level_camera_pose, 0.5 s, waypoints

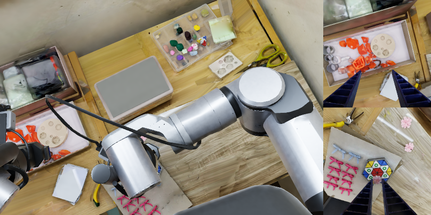R -38 901 36, 0 100 0, 44 0 90, 20. L -328 845 85, -6 94 34, 99 1 16, 64. Camera 957, 0 97 22, 100 0 0
R490725259500600500544500590020 L418711271494594534599501516064

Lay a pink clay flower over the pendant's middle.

R490723259500600500544500590017
